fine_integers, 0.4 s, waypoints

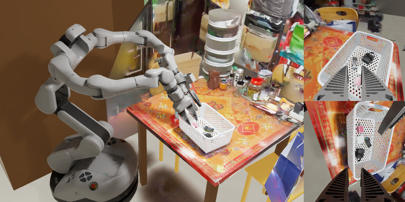R 748 -79 194, 46 17 -87, 58 69 44, 37. L 739 101 170, 66 -14 -74, -21 -98 0, 39. Camera 987 -1404 1236, -28 78 -56, 94 34 0
74828,-7890,19433,9975,25294,4717,3653,73902,10056,17043,28467,-3097,10965,3870

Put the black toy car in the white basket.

done
